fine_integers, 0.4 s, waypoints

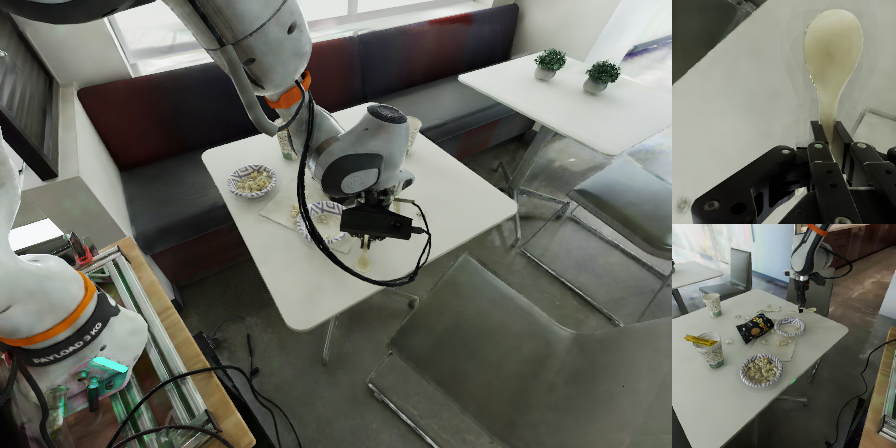R 540 -142 52, -2 1 -100, -64 77 2, 11. Camera 176 -430 646, 44 49 -75, 75 -67 1
54016,-14216,5172,10687,-29410,-205,1108

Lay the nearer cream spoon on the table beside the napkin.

43130,-14290,5952,7088,-30572,10,25
